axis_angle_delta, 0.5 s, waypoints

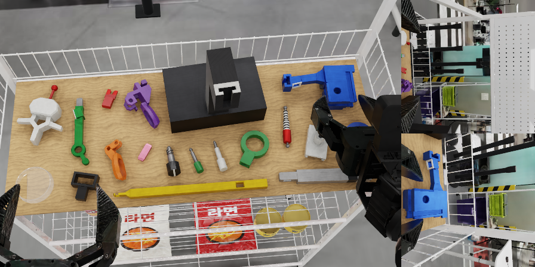R 626 -240 61, 90 -3 -44, -4 -100 -2, 59. L 457 198 224, 100 -6 -7, -6 -100 -3, 94. Camera 239 38 774, 43 -3 -90, -8 -100 0

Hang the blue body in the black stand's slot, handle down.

right position: 3.2 -0.7 -1.6; rotation: -0.82 -0.45 0.34 1.3; gripper: 5.8
